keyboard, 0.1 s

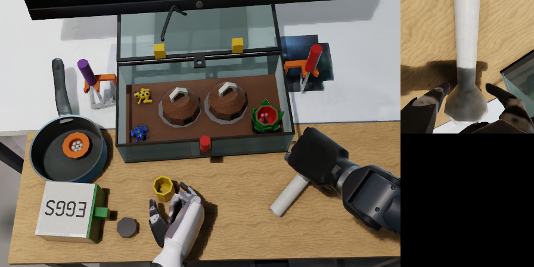R 184 811 279, 20 95 25, -75 -2 66, 45, tips 17 87 173, 17 147 187, 0 93 117, -19 97 120, -36 103 117. L -91 815 233, -46 35 82, 87 0 49, 56, tips -5 84 166, -4 155 177, 10 97 112, 24 100 112, 41 104 109. Camera 874, -3 91 40, 100 4 0

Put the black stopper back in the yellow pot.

R> z7 L> r7 s3 k1 e1 l2 z7
